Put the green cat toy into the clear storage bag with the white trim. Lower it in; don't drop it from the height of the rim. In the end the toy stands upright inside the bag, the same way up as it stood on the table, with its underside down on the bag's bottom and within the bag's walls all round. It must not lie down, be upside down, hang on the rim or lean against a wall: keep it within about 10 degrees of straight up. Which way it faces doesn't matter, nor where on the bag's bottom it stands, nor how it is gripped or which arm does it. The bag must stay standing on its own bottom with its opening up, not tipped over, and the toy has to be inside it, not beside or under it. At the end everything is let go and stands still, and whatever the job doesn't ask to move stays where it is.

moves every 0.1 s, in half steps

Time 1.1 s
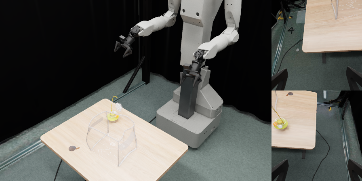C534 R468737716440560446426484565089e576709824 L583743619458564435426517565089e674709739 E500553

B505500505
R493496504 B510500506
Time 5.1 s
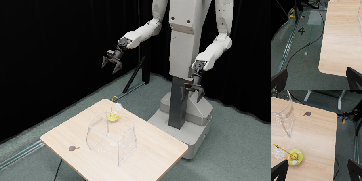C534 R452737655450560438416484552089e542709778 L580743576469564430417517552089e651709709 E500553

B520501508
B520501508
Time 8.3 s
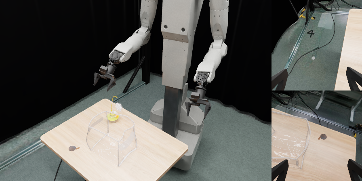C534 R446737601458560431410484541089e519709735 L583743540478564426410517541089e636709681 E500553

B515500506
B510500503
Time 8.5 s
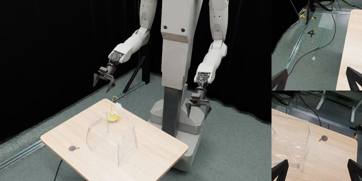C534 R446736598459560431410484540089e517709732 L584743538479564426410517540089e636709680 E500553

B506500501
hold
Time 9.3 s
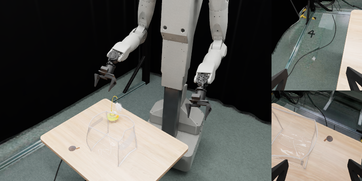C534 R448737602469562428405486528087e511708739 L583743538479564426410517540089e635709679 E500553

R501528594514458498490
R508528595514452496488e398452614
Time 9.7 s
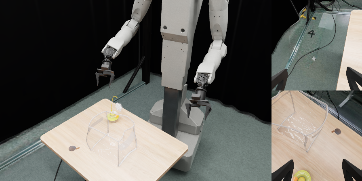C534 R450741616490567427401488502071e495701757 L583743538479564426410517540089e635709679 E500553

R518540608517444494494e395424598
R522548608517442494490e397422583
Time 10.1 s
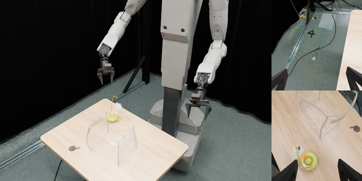C534 R455749632517573434406493468059e480690769 L583743538479564426410517540089e635709679 E500553

R530574581517444494494e424446516
R525568541515454495492
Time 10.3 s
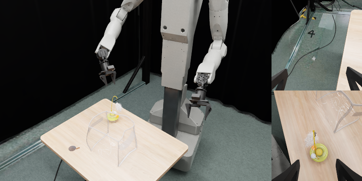C534 R459757640532576444414499449053e473685770 L583743538479564426410517540089e635709679 E500553

R514556502511466500495
R505518476501482502500
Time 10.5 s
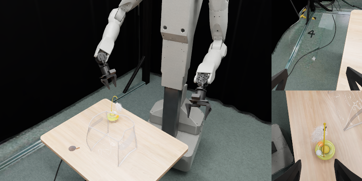C534 R462763640538578450419501441050e470685767 L583743538479564426410517540089e635709679 E500553

R494496481
R494494496
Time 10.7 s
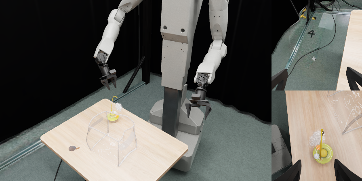C534 R462762638538577449420500440050e469685765 L583743538479564426410517540089e635709679 E500553

hold
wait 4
R502518490502502499500
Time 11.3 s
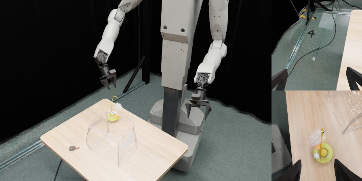C534 R461762639538578450420500440050e470685764 L583743538479564426410517540089e635709679 E500553

R504536480
R508548468499502498494
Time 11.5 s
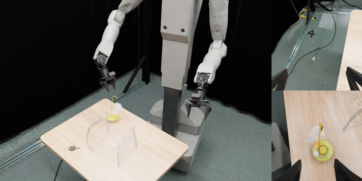C534 R460767638538578451420501440048e470687762 L583743538479564426410517540089e635709679 E500553

R519548459497502497494
R517540464499504498489
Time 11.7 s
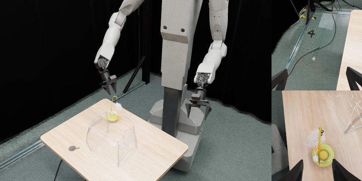C534 R463772635538578450420502441042e473690758 L583743538479564426410517540089e635709679 E500553

R513530470499502498492
R511524475498502501489
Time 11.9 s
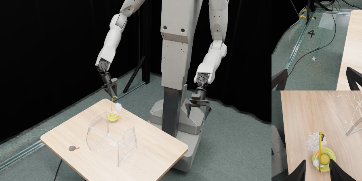C534 R464775632538578450419502441034e474692756 L583743538479564426410517540089e635709679 E500553

R509520476498502501493
R509512485500500500468
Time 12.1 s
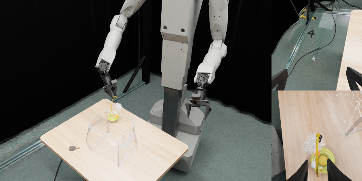C534 R464777631538578450419501442021e475693754 L583743538479564426410517540089e635709679 E500553

R504502489499500498472
R503498492497500499487
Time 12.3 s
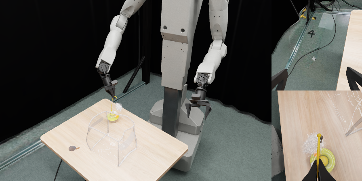C534 R464777631538578450419501441002e475693753 L583743538479564426410517540089e635709679 E500553

R504498494
R505498496
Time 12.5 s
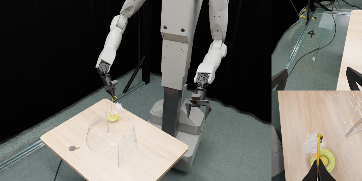C534 R465777631538578450419501441002e475693753 L583743538479564426410517540089e635709679 E500553

R503498497
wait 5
R499490498
R499482498
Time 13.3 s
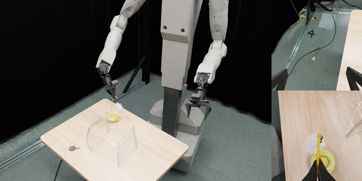C534 R465776630538577449419501441002e475693753 L583743538479564426410517540089e635709679 E500553

R502462499500502500498
R497444499
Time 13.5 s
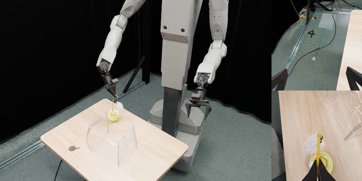C534 R466772629538577448419501442002e475692754 L583743538479564426410517540089e635709679 E500553

R496422500503504501498
R495408498
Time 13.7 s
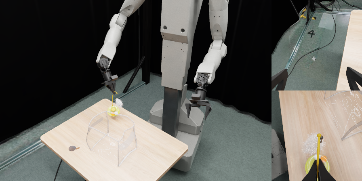C534 R465764628537577448418501443002e473691757 L583743538479564426410517540089e635709679 E500553

R499384492500502500498
R499372492500504500498
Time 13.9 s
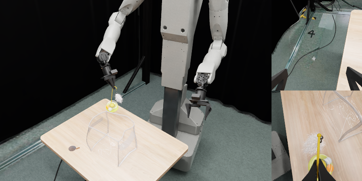C534 R465752627536577448417501445002e470688759 L583743538479564426410517540089e635709679 E500553

R499366487499504503498
R502368484501504502498
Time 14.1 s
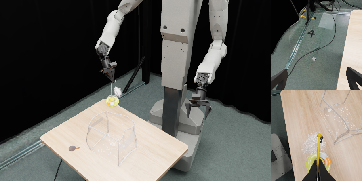C534 R465738625534577447416500446002e467686760 L583743538479564426410517540089e635709679 E500553

R505376472500504500498
R501382458500504500498
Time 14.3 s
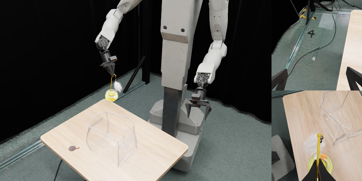C534 R465727623534578447415502448002e465684758 L583743538479564426410517540089e635709679 E500553

R498394433498504501498
R497406416498506501498
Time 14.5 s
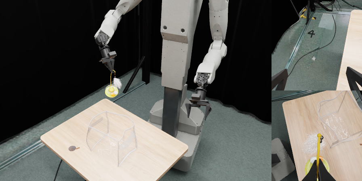C534 R465717616533578446414501449002e462684753 L583743538479564426410517540089e635709679 E500553

R498428393498506501498
R498444378498506501498
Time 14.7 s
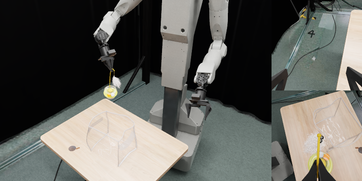C534 R465712608532578446413501451002e460685744 L583743538479564426410517540089e635709679 E500553

R502466357498506501498e494512356
R501472335498506501498e503510336
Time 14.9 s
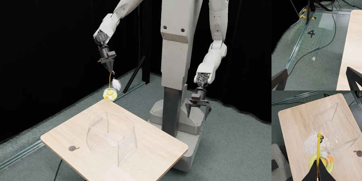C534 R465711600531578446413501452002e460686735 L583743538479564426410517540089e635709679 E500553

R501480316498508501498e512506317
R500484299498508501498e523500301
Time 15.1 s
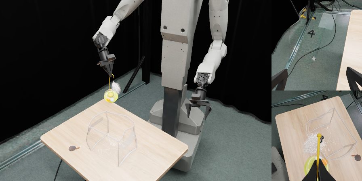C534 R465710590531578445412502453002e461687726 L583743538479564426410517540089e635709679 E500553

R503486297498508501498e529494301
R504488299498508501498e536486302
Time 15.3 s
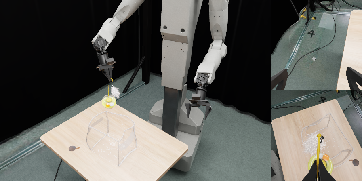C534 R465711579530578445411502454002e462687715 L583743538479564426410517540089e635709679 E500553

R506486318498508501498e536480322
R507486339498506501498e535476344
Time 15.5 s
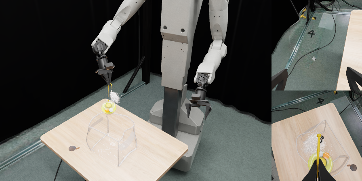C534 R465711567529578444410502456002e464686703 L583743538479564426410517540089e635709679 E500553

R507486379e528478382
R506486416e521482420
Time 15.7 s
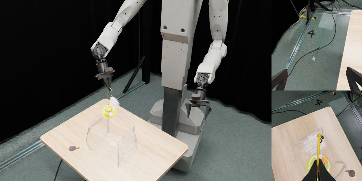C534 R466711556528578444410502457002e467684693 L583743538479564426410517540089e635709679 E500553

R503486463
R499494494
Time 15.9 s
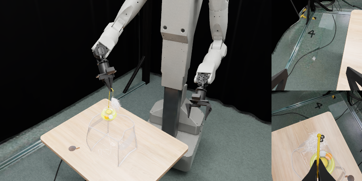C534 R468708552529577443410501456002e468683689 L584743538479564426410517540089e635709679 E500553

R492506506
R494506505
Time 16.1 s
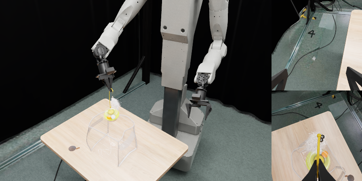C534 R468709552528577443410501457002e468683689 L584743538479564426410517540089e635709679 E500553

R495504504
R497504503
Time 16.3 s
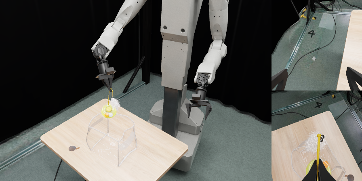C534 R467709552528577443410501457002e468683689 L584743538479564426410517540089e635709679 E500553

R497504503
hold
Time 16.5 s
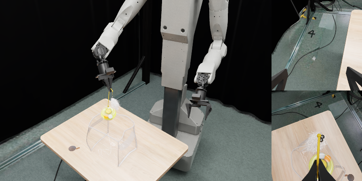C534 R467709553528578443410501457002e468683689 L584743538479564426410517540089e635709679 E500553

hold
hold
